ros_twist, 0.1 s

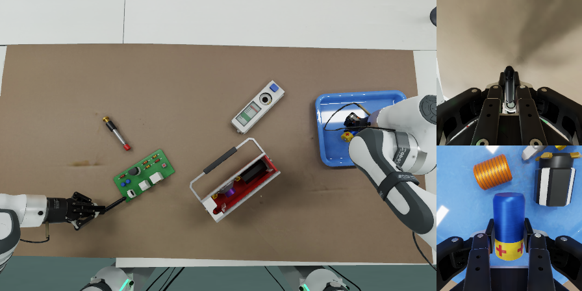R 580 -475 41, 3 -3 -100, -71 -70 0, 34. L 307 394 44, -11 -64 -76, 74 46 -49, 13. Camera 440 -9 867, 11 1 -99, 1 -100 0

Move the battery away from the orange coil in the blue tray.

right_twist: {linear: {x: -0.022, y: 0.055, z: -0.011}, angular: {x: 0.04, y: 0.05, z: -0.01}}
right_gripper: {position: 0.000}
left_twist: {linear: {x: 0.000, y: 0.000, z: 0.000}, angular: {x: 0.00, y: 0.00, z: 0.00}}
left_gripper: {position: 0.000}
